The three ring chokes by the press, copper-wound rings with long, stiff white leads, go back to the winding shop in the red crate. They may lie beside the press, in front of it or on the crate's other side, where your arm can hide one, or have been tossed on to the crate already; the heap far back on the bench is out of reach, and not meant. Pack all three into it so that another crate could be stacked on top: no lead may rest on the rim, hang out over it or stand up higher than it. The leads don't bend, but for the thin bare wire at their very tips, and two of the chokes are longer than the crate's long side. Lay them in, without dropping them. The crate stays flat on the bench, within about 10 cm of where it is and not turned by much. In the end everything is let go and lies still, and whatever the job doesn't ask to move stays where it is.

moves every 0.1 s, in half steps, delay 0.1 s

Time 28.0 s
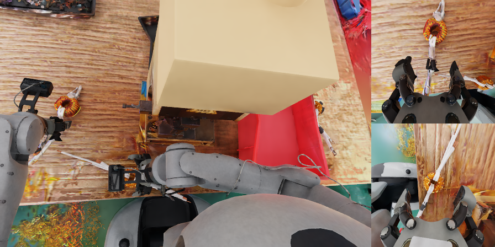C569 R502703265453588494494503600111e609646253 L441697305502593535600499496077e442627203

R496532494 L504532510500498500495
R496532498 L502534506
R502534498 L504536502
R500528498 L502528504
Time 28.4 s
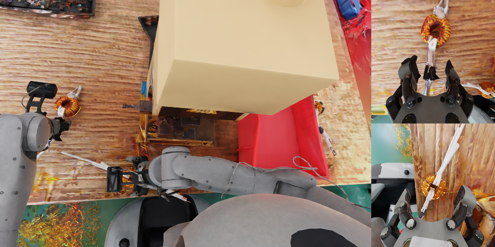C569 R501710265453588494494503600111e607646252 L441704306501594535600499498064e444630206

R500516498 L502516504
R500514496 L504514502
R498514498 L502514502
R502516498 L502514500
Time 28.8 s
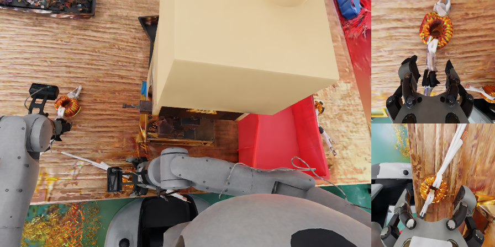C569 R501714265453588494494504600111e607647251 L442708307501594535600499498064e445631207

R500512498 L502512502
R500512498 L502512502
R500512498 L502512502
R502512498 L502510502
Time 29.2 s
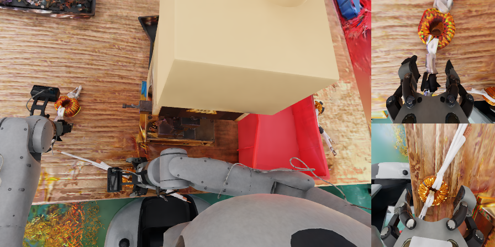C569 R501716265454588494494504600111e606647251 L441711306501594534600499498064e446632208

R500508498 L504506502
L504502502
hold
hold
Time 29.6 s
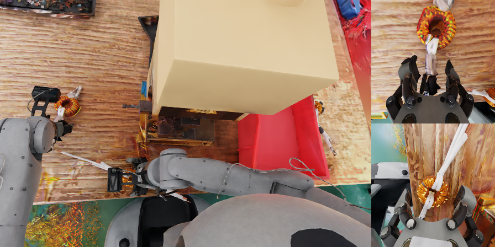C569 R501718264454588494494504600111e606647251 L442712306501594534600499498064e446632208

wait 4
R500500498500500502460 L500500500498500500460
R500500500500500502460 L500500500498500500460
R504500500500500500460 L500500500500500500460
R504500500500502500460 L500500500500500500468
